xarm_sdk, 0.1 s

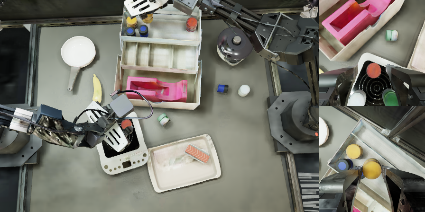R 315 12 207, 26 17 -95, 51 -86 -2, 32. L 13 97 103, 35 -44 -83, -80 -61 -1, 49. Camera -185 -2 943, 27 -1 -96, -4 -100 0
right.set_servo_cartesian([314.5, 12.5, 207.4, -178.9, -18.0, 30.6])
right.set_gripper_position(411)
left.set_servo_cartesian([12.8, 96.6, 103.3, -179.1, -33.8, -53.2])
left.set_gripper_position(634)

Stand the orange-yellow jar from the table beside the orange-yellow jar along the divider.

right.set_servo_cartesian([314.2, 13.3, 210.3, -178.5, -18.6, 30.5])
right.set_gripper_position(261)
left.set_servo_cartesian([13.0, 96.6, 103.4, -179.1, -33.8, -53.2])
left.set_gripper_position(646)
